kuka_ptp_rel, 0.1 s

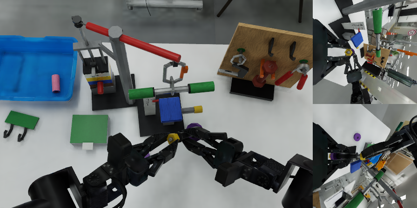R joints -10 -42 51 -77 14 -25 7, 384 -70 144, 50 76 -43, 79 -20 58, 19. L joints -18 45 -73 -103 51 -5 11, 355 -20 193, 57 -70 -43, -65 -70 29, 28. Camera 171 15 1012, 33 0 -94, 1 -100 0

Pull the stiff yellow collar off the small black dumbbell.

R: PTP_REL {A1 -0.01, A2 0.01, A3 -0.02, A4 0.10, A5 0.02, A6 -0.14, A7 -0.08}
R: GRIP(3.9)
L: PTP_REL {A1 0.19, A2 0.86, A3 -0.01, A4 -1.11, A5 0.27, A6 0.13, A7 0.37}
L: GRIP(14.9)
